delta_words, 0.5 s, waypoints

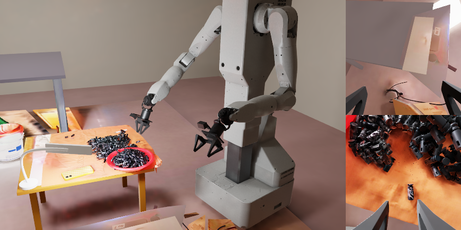R -215 803 1887, -33 90 -28, -65 0 76, 33. L 133 648 1287, -57 63 -53, -59 13 80, 89. Base. Camera 885, 0 34 94, 100 0 0

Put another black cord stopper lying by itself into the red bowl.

R right 2 down 21 away 24 ccw 2 open 1 B500500500
